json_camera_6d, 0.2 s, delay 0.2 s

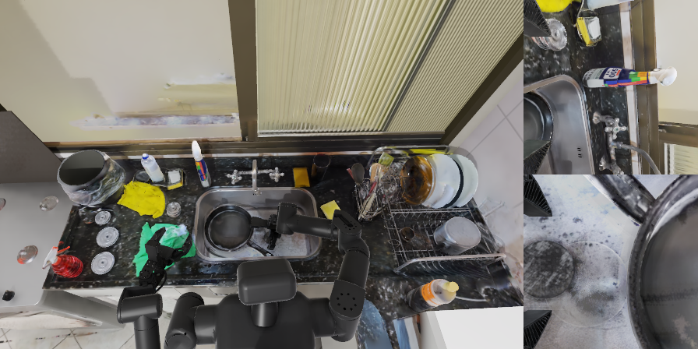R 43 325 1461, -17 52 83, 10 -83 54, 100. L -337 222 1161, 24 -61 76, 97 20 -14, 108. Camera 1408, 0 -55 -84
{"right": {"position": [0.043, 0.325, 1.461], "rotation": [-0.980, -0.179, -0.092, 0.101, -0.833, 0.545], "gripper": 0.100}, "left": {"position": [-0.337, 0.222, 1.161], "rotation": [0.065, -0.770, -0.635, 0.969, 0.199, -0.143], "gripper": 0.108}}

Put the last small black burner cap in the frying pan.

{"right": {"position": [0.042, 0.324, 1.464], "rotation": [-0.980, -0.180, -0.089, 0.104, -0.833, 0.544], "gripper": 0.054}, "left": {"position": [-0.337, 0.222, 1.161], "rotation": [0.065, -0.770, -0.635, 0.969, 0.199, -0.143], "gripper": 0.108}}
